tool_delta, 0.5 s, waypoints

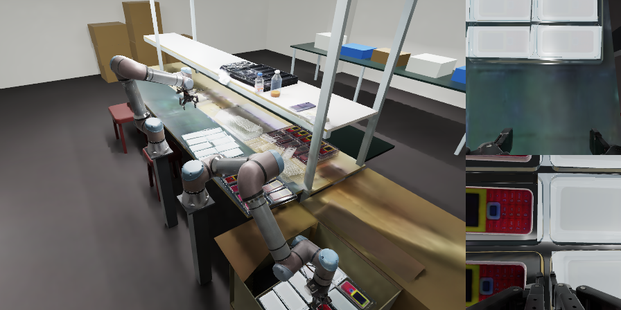R 382 1237 665, 0 100 0, -53 0 85, 9. L -345 876 2000, 0 100 0, -90 0 -44, 87. Camera 1048, 0 55 83, 100 0 0

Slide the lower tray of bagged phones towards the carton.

R501499499500500499513 L500500500500500500499
